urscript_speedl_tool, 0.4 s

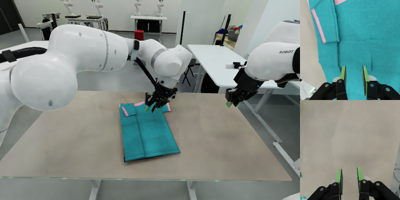R 389 393 496, -4 98 17, 99 1 16, 34. L 19 497 561, -41 91 -9, 90 42 15, 31. Camera 578, 2 61 79, 100 -3 0

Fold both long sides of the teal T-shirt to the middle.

speedl(in_tool([0.000, 0.000, 0.000, 0.00, 0.00, 0.00]), a=5) # right
rq_move(147) # right
speedl(in_tool([0.001, 0.122, -0.029, -0.69, 0.00, -0.05]), a=5) # left
rq_move(159) # left
